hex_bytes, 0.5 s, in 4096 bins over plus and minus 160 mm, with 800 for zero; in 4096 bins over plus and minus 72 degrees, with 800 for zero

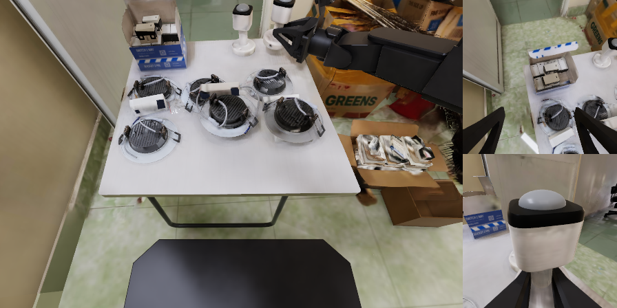R 121 295 531, -82 5 57, 57 -1 82, 22. L -238 127 393, 11 70 70, 99 0 -16, 80. Base. Camera 360, 0 87 50, 100 0 0

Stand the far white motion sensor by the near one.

7FF8537CE7EC8007FEFFF800800800800800800328800800800
